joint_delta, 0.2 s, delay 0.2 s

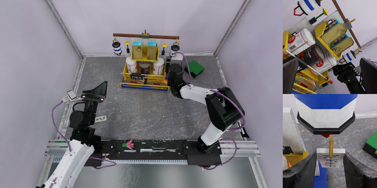R joints 29 100 55 39 37 2, 476 -156 203, 99 -14 -8, -14 -99 3, 34. L joints -15 20 12 25 -8 -57, 256 233 298, 95 -10 28, -29 -47 83, 83. Camera -108 16 857, 49 3 -87, 1 -100 -3

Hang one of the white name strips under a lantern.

R500490497509485497466 L500500500500500500501
